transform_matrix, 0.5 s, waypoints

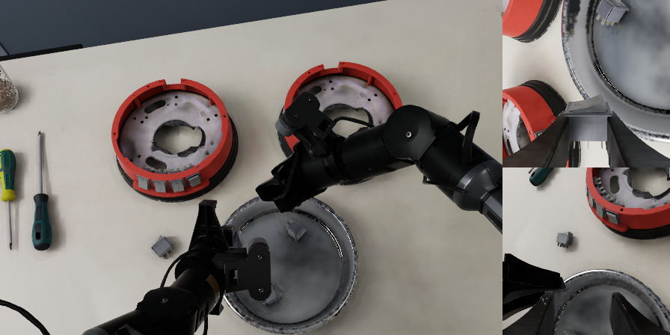R 296 -47 199, 13 72 -69, 70 -55 -45, 40. L 243 27 123, 57 -31 -76, -78 8 -62, 26. Camera 14 -12 852, 43 -1 -90, -12 -99 -4
right matrix: 0.698 0.705 0.126 0.296 0.427 -0.551 0.717 -0.047 0.574 -0.447 -0.686 0.199; gripper: 0.040
left matrix: -0.256 -0.782 0.568 0.243 -0.946 0.081 -0.314 0.027 0.199 -0.618 -0.761 0.123; gripper: 0.026

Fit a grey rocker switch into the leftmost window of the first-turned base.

right matrix: 0.688 0.726 -0.016 0.218 0.416 -0.376 0.828 -0.008 0.595 -0.576 -0.560 0.186; gripper: 0.041
left matrix: -0.701 -0.368 0.611 0.230 -0.701 0.512 -0.497 0.048 -0.130 -0.776 -0.617 0.171; gripper: 0.000
